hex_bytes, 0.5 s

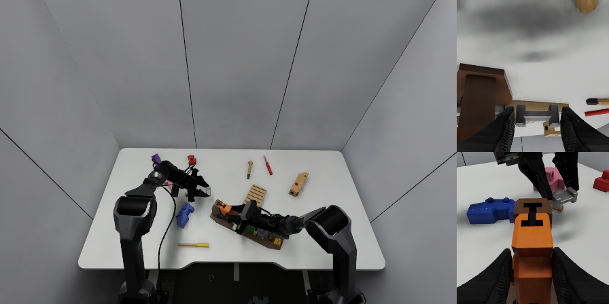R 29 886 415, -86 30 42, 44 0 90, 30. L -78 890 513, 67 74 5, 3 -9 100, 36. Camera 970, 2 77 63, 100 -2 0

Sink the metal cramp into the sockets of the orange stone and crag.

800800800800800800FFF94D73667666AAC3B1AFFF
